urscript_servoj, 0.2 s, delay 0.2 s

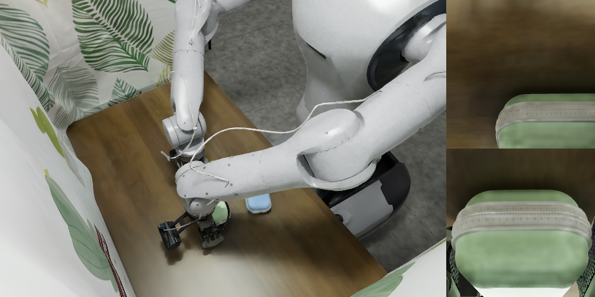R joints -10 -74 -19 -67 155 26 -43, 427 -13 16, 0 27 -96, -100 3 0, 83. L joints 1 -86 41 -49 -49 29 -44, 481 100 14, 1 1 -100, -3 -100 -1, 120. Camera 587 410 873, -28 -50 -82, -87 50 -1
servoj([-0.1732, -1.2910, -0.3354, -1.1734, 2.7024, 0.4616, -0.7557]) # right
rq_move(80) # right
servoj([0.0226, -1.5071, 0.7138, -0.8503, -0.8567, 0.4984, -0.7594]) # left
rq_move(1) # left

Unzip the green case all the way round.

rq_move(127) # right
servoj([0.0377, -1.5404, 0.7059, -0.8218, -0.8656, 0.5053, -0.7738]) # left
rq_move(0) # left
